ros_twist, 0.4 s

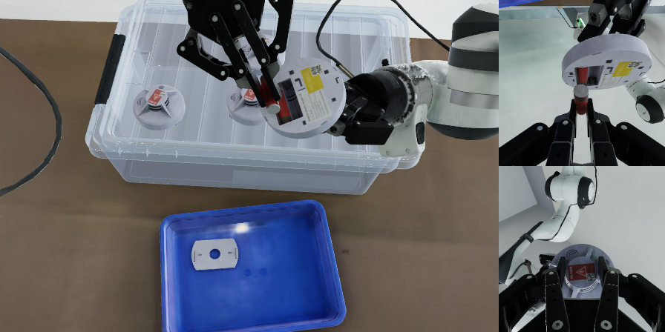R 338 -26 453, -55 71 45, -75 -65 11, 45. L 317 20 518, -58 -47 -67, 23 -88 42, 13. Camera 1 13 910, 50 4 -87, 7 -100 -1

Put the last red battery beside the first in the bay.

right_twist: {linear: {x: 0.000, y: 0.000, z: 0.000}, angular: {x: 0.00, y: 0.00, z: 0.00}}
right_gripper: {position: 0.005}
left_twist: {linear: {x: 0.007, y: -0.025, z: -0.006}, angular: {x: 0.08, y: 0.06, z: 0.03}}
left_gripper: {position: 0.000}
